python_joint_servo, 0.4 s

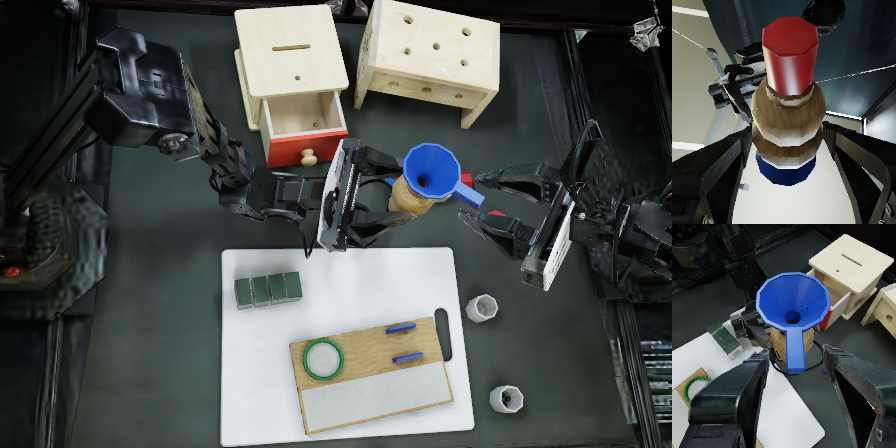R joints 28 -15 26 116 -61 -92, -26 -70 289, 49 73 -48, 83 -56 0, 41. L joints 11 33 36 -159 103 -9, 7 -19 218, -21 -82 54, 97 -26 -1, 52. Camera -252 200 863, 32 -18 -93, -6 -98 17
right.servo_j([0.497, -0.261, 0.460, 2.032, -1.060, -1.606])
right.gripper.move(0.041)
left.servo_j([0.186, 0.570, 0.630, -2.776, 1.793, -0.160])
left.gripper.move(0.052)

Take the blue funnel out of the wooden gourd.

right.servo_j([0.489, -0.255, 0.460, 2.029, -1.050, -1.606])
right.gripper.move(0.040)
left.gripper.move(0.039)
